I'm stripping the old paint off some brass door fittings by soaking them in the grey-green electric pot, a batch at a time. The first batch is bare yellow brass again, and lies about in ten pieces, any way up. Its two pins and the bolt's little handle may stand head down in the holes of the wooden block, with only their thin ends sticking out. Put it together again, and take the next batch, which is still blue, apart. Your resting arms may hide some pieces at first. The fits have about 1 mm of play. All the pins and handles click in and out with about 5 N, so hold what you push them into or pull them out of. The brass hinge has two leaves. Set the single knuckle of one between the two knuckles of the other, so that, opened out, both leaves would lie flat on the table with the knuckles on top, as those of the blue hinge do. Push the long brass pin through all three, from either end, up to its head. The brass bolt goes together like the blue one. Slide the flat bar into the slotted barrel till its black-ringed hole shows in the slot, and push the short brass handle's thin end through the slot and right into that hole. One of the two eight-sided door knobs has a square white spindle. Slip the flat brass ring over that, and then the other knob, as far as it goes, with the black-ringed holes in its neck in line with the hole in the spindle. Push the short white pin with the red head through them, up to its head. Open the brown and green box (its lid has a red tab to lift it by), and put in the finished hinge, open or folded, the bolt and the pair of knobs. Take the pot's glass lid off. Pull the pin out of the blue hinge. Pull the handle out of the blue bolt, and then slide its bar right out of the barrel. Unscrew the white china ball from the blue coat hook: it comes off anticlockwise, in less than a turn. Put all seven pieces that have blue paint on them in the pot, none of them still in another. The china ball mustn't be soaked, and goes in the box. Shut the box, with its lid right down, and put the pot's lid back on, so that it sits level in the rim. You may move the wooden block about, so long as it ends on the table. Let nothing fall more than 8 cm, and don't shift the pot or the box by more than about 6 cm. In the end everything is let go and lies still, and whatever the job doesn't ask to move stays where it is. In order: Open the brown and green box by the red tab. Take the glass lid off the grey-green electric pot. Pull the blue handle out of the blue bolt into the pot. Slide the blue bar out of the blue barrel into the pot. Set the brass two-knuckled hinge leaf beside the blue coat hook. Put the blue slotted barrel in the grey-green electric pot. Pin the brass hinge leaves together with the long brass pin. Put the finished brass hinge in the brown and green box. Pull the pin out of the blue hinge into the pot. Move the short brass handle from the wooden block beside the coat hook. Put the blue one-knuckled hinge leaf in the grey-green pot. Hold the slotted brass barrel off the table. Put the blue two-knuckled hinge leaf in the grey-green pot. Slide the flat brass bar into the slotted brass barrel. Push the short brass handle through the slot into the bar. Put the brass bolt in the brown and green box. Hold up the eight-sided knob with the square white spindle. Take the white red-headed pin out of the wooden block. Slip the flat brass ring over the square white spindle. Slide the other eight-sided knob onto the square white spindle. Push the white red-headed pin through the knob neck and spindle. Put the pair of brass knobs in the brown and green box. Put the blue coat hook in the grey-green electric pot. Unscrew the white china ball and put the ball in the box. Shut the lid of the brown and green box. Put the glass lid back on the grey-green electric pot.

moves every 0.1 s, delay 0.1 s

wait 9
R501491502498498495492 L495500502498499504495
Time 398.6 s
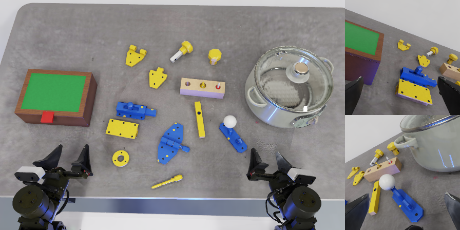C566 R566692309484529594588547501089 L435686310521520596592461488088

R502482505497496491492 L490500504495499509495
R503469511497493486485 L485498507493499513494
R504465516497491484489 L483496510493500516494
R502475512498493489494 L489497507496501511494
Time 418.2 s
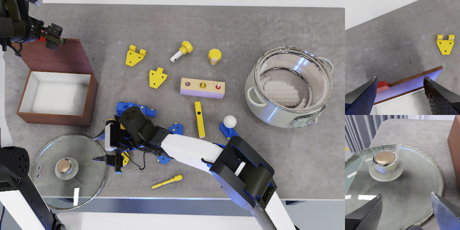C566 R443703314412546493493501600054 L420650378510576564591518464055

R513496521500503504500 L511492494502509504500
R513497519500503504490 L511493494502509504494
R517500521499503505490 L513495493501511505494
R523501529499505506494 L516493492501513506500
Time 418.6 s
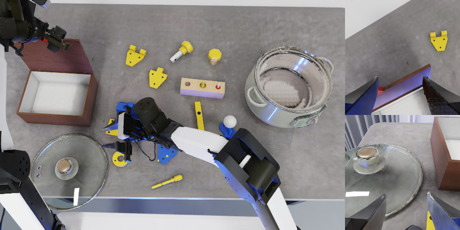C566 R449703323409542497497501600045 L424648376513575564584525453051

R517500522500504504500 L512494493501509504500
R516500517500503504491 L511494493502509504500
R520501518500503504491 L512493492502511505500
R527502526500505505495 L516492492502513506500
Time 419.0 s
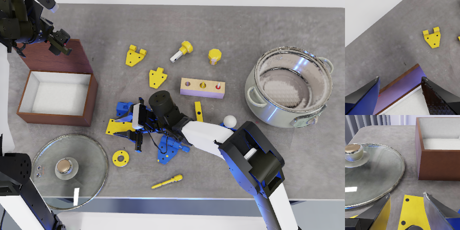C566 R456703330407538502502501600038 L428647375515576564577531445049

R519501520500504504500 L512494493501509503500
R519501516500503504500 L511493492502509503500
R522501515500503504500 L512492491502511505500
R529502522501505504500 L516492490503514506500
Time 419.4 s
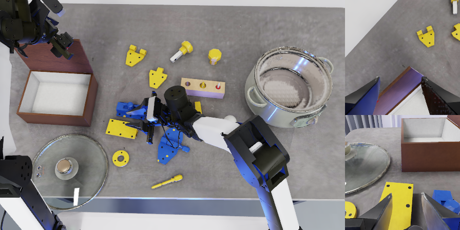C566 R466704339406533507508501600034 L432645372519575563566538435049

R528503525501506505500 L519492488503516507500
R524503522501505505500 L521490486504518508500
R509503515501503504500 L522490484504520509500
R496503510501502502500 L522491484504521509500
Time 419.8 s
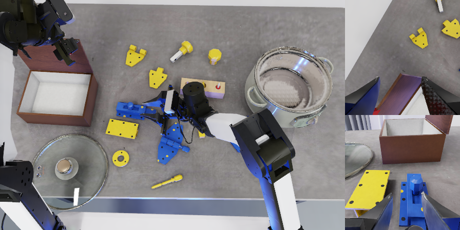C566 R476707348405528515515500599034 L439642369523575562548547426049

R492500504 L521493484503520510500
R495497502 L521493483504520509500
R498497503 L518501486501518508500
R499497503 L516510489499517507500
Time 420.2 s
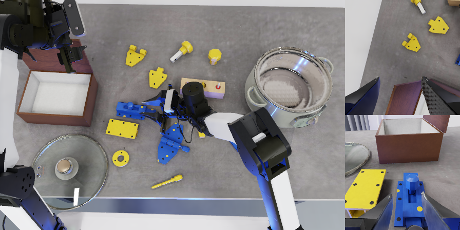C566 R475708349405527515515500599034 L445640364528575560525554420049

R499497502 L513527495494513506500
R499498502 L510537499490509504500
R499498502 L507537500489506503500
R499498501 L506537498489505502500
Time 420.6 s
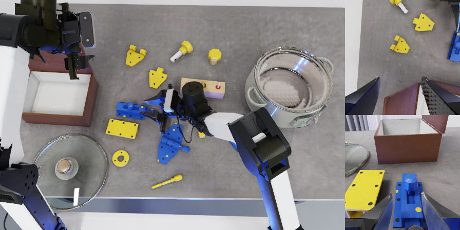C566 R475708350405527515516500599034 L449647363531580552507552415049

L506537497489505501500
L506540497488505501500
L505528497492504500500
L506527494492504500500
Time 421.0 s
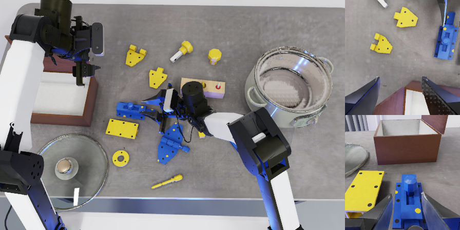C566 R475707350405527516516500599034 L451662363529588538500539408049

L506531494491505501500
L507539493488505501500
L505528494491504500500
L504527491491504500500
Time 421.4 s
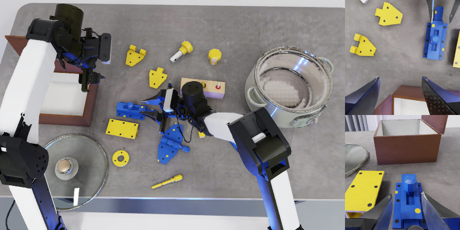C566 R475707350405527516516500599034 L452674363528592527495529405049

L505531489489504500500
L506540487487505501500
L505528489490504500500
L505526489491504500500
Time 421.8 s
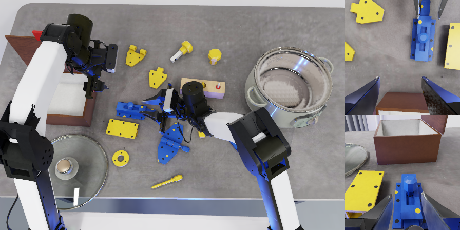C566 R475707350405527516516500599034 L453685360527595514489518402049

L505528488491503500500
L505531487490503500500
L504525489492503499500
L503513493495502499500
